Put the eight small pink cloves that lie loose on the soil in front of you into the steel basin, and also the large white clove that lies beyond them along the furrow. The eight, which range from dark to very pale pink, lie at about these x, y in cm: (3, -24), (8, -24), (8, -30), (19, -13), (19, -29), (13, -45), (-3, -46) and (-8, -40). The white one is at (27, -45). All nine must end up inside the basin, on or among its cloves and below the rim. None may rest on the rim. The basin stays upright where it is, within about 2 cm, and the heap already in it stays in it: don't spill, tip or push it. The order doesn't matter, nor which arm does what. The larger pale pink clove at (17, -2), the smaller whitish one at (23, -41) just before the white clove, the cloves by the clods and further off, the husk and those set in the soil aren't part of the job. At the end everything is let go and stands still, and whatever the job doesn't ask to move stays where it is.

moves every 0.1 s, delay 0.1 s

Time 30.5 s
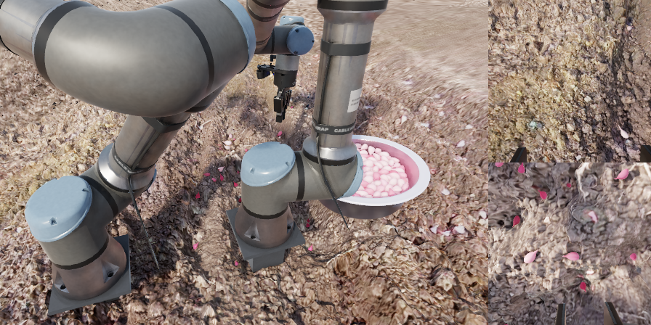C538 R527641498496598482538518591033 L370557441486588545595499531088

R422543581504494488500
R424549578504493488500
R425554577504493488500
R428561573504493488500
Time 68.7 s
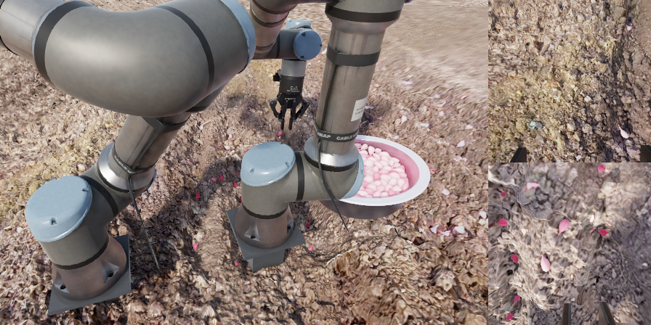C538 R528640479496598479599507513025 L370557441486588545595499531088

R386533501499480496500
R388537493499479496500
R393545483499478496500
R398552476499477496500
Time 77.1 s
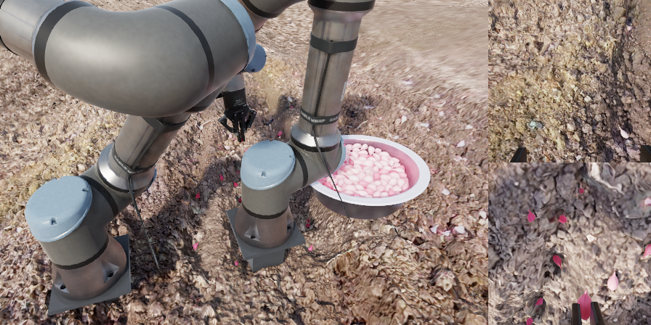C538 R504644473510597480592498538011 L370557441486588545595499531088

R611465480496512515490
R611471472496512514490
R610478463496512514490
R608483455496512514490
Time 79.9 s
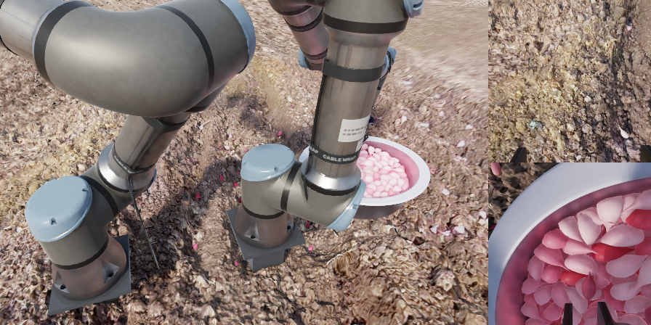C538 R569642443471592473594532510023 L370557441486588545595499531088

R457475558501495494500
R444478574502494493500
R433486584502493492500
R425494590502492491500
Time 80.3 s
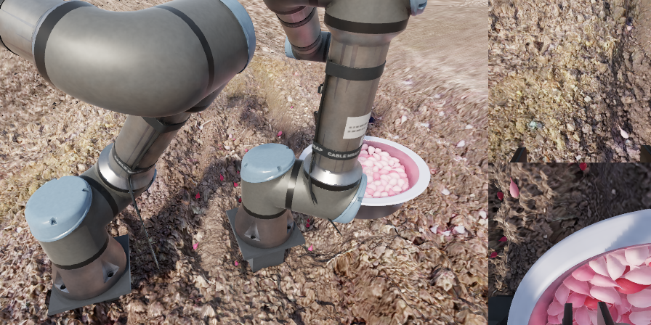C538 R559637457477593473595527514023 L370557441486588545595499531088

R420504591502491490500
R416511591502491490500
R415520588502490490500
R414527587502490489500
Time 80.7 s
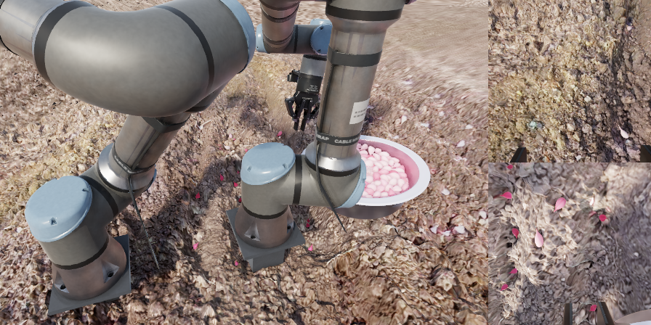C538 R540638479487595472596519521023 L370557441486588545595499531088

R414536583503490489500
R415543581503490489500
R420551573503490489500
R426557567502490489500
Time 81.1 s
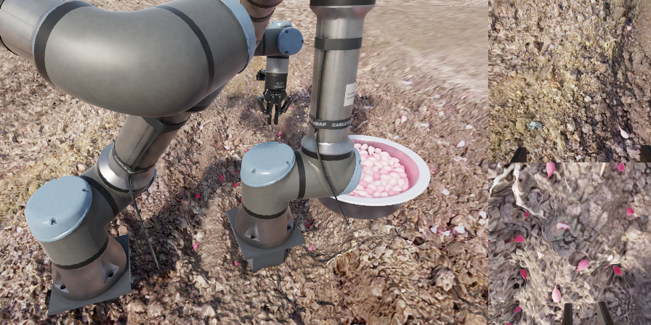C538 R520647499498596474595510530023 L370557441486588545595499531088

R439558554502491491500
R450557543502493492500
R464547530502495494500
R476538520501496495500
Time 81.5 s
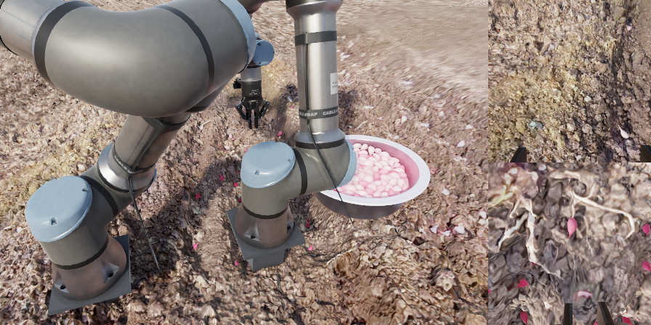C538 R506660511507597475593503536023 L370557441486588545595499531088

R485525512501498497500
R492515507
R495508504
R497503502
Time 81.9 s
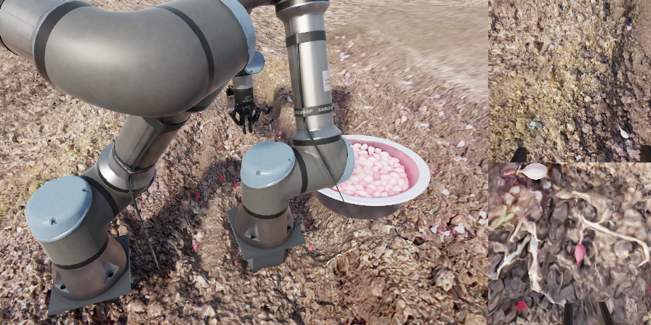C538 R503666514510597476593500538023 L370557441486588545595499531088

R498501502
hold
hold
hold
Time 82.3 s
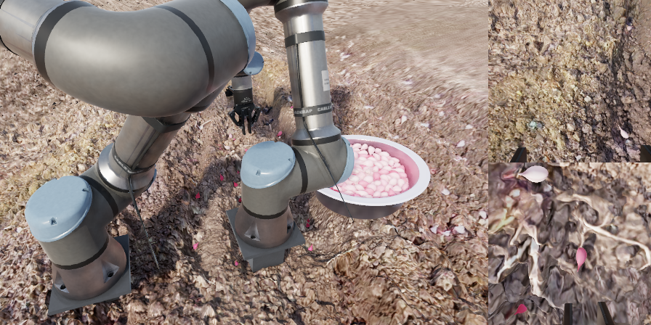C538 R502667514510597476592500538023 L370557441486588545595499531088

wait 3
R500507500500502497500
R499515500501504493500
R498529500503507487500
R497540501504510482500
R497548500505511481500
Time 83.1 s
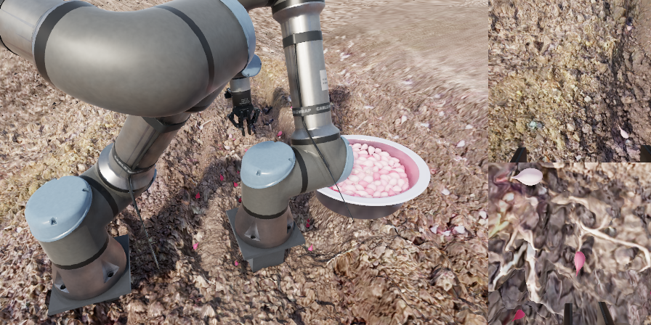C538 R502671515516596477594493534023 L370557441486588545595499531088

R498552500504511481500
R500545500503508486500
R501537500502505491500
R502526501501503495500
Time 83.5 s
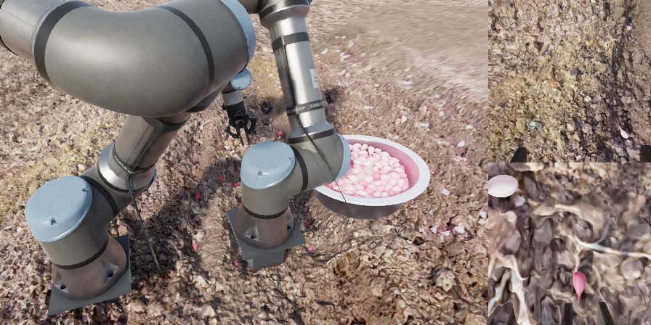C538 R502683515528594478594478526023 L370557441486588545595499531088

R502519501
R502513501
R501509500
R501506500
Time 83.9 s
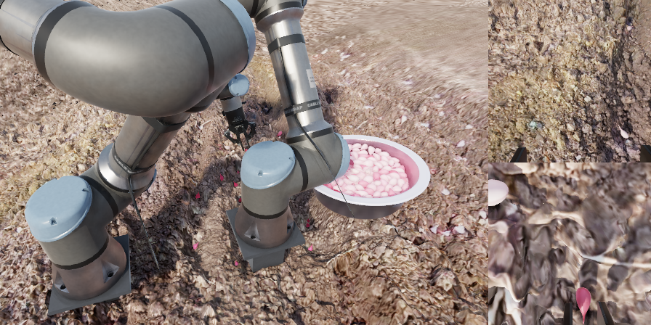C538 R502686515529593478594477525023 L370557441486588545595499531088

R501505500
R501504500
R501504500
R501503500
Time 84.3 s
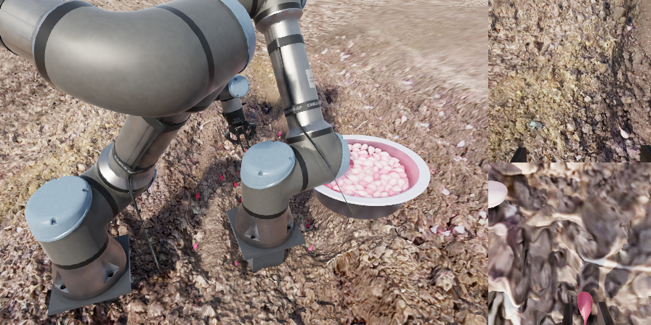C538 R502687515529593478594476525023 L370557441486588545595499531088

R502503500
R502502500
R502502500
R501502500
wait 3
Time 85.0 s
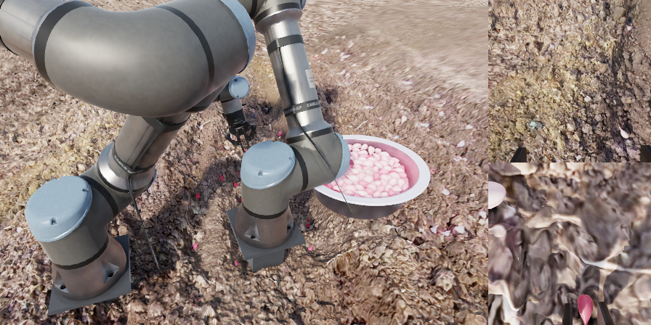C538 R502688515529593478594476525023 L370557441486588545595499531088

hold
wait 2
R500499500500500500478
R500499500500500500478
R500499500500500500478
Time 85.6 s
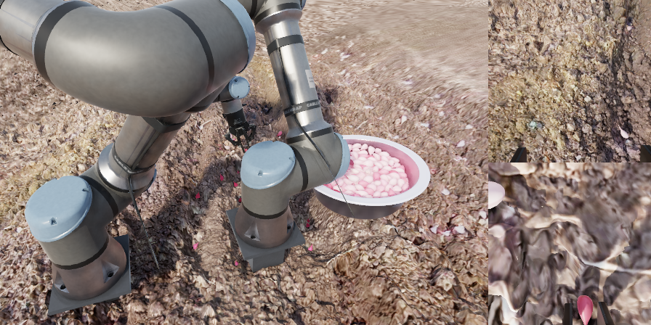C538 R502688515529593478594476525023 L370557441486588545595499531088

hold
R500499500500500500484
R500499500500500500488
R500499500500500500488
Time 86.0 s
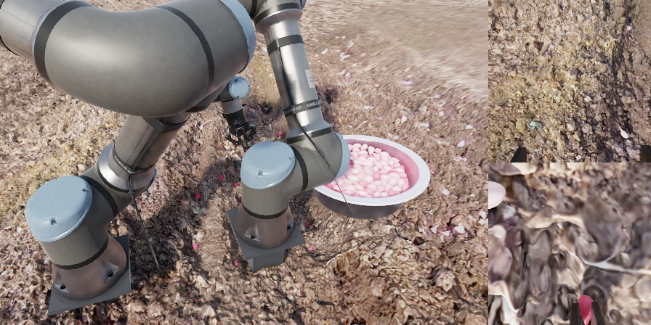C538 R502688515529593478594476525012 L370557441486588545595499531088

R500494500501500500488
R500489500
R500477500
R500467500
R499466500
R499468500
